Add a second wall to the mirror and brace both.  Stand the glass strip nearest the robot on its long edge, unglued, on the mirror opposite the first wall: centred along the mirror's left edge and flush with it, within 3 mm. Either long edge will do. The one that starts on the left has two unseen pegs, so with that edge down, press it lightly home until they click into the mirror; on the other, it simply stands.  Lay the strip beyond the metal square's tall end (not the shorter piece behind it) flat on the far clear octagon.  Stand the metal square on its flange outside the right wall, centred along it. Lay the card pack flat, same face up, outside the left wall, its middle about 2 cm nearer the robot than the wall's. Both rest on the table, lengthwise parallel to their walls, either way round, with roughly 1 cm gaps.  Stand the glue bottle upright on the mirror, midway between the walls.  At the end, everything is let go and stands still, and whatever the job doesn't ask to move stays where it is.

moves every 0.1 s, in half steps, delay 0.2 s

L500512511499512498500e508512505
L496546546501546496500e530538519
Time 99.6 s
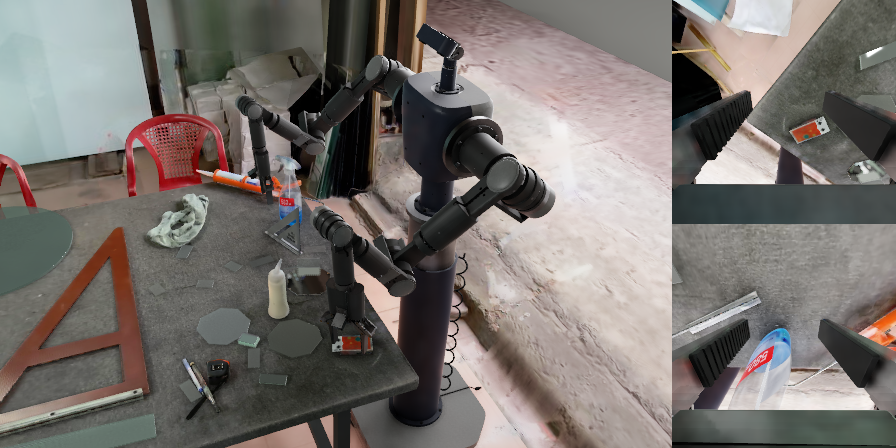C534 R439802727507600500466503594075e479767769 L509786529507600498412507547074e543763567

R503500497 L500588594504586492500e562568535
L516614637509608488500e584584548
L534618664514610486500e592580554
L546604662519596489500e587566551
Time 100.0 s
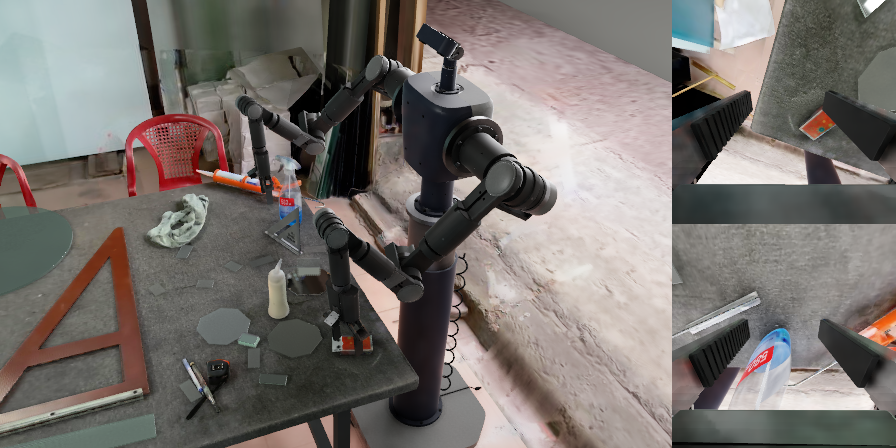C534 R439802727507600500466503594075e479767769 L508801546510599496451508587074e551772572

L540564609514560493500e558540536
L522526548505524496500e525516516
L505506513
hold
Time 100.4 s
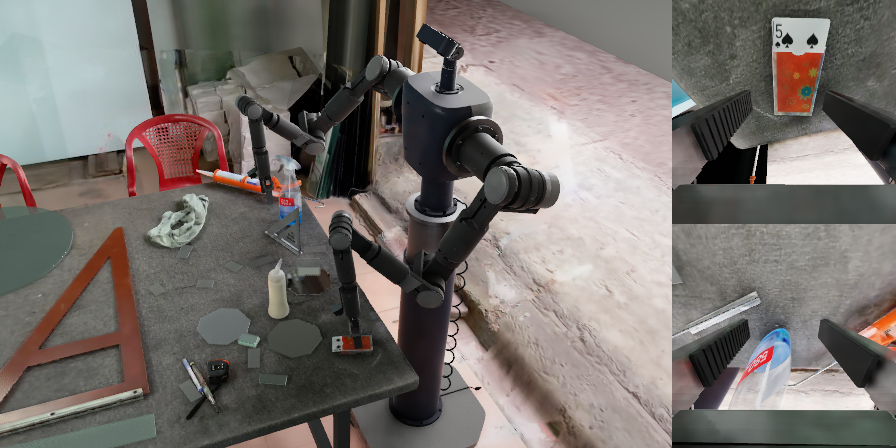C534 R439802727507600500466503594075e479767769 L516816569515599499498501600074e564782579

L497498503
L496498501
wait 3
L499498503
L497516503e510506492
L495550508e528516477
L498558507e533516473
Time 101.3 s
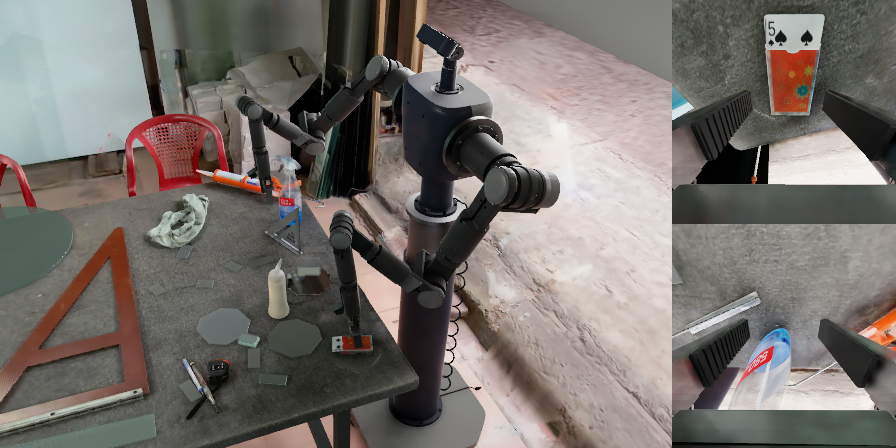C534 R439802727507600500466503594075e479767769 L514817570513599500498500600074e565783578

L504530501e518510485
L506506498
hold
hold
